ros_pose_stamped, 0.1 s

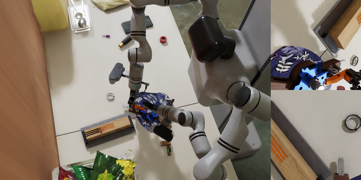R 325 -41 74, 11 18 -98, -52 -83 -21, 12. L 266 2 106, 33 -56 -76, 67 -42 61, 12. Camera 436 542 1385, -9 -44 -89, -98 21 0
right_pose: {position: {x: 0.3246, y: -0.0414, z: 0.0737}, orientation: {x: -0.956, y: 0.274, z: -0.029, w: 0.102}}
right_gripper: {position: 0.0118}
left_pose: {position: {x: 0.2657, y: 0.0021, z: 0.1058}, orientation: {x: 0.843, y: 0.409, z: 0.026, w: 0.347}}
left_gripper: {position: 0.0121}

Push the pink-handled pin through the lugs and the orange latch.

right_pose: {position: {x: 0.3244, y: -0.0436, z: 0.0714}, orientation: {x: -0.957, y: 0.279, z: -0.024, w: 0.082}}
right_gripper: {position: 0.0000}
left_pose: {position: {x: 0.2657, y: 0.0021, z: 0.1059}, orientation: {x: 0.843, y: 0.409, z: 0.026, w: 0.347}}
left_gripper: {position: 0.0000}
